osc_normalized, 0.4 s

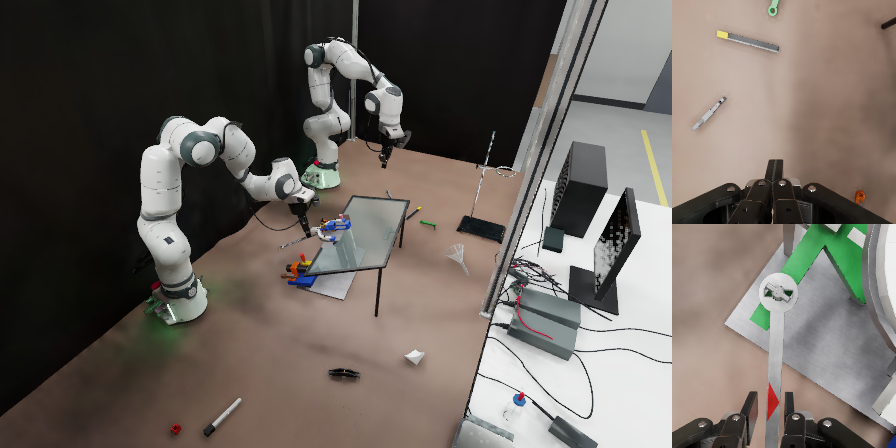R 216 -19 107, 26 5 -96, 65 -75 14, 25. L 381 401 281, -5 1 -100, 4 -100 -2, 1. Camera 954 -1103 1122, -39 70 -60, 88 48 0

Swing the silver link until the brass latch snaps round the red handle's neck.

[0.004, -0.002, 0.004, 0.000, 0.000, 0.000, 0.43, 0.000, 0.000, 0.000, 0.000, 0.000, 0.000, 0.99]
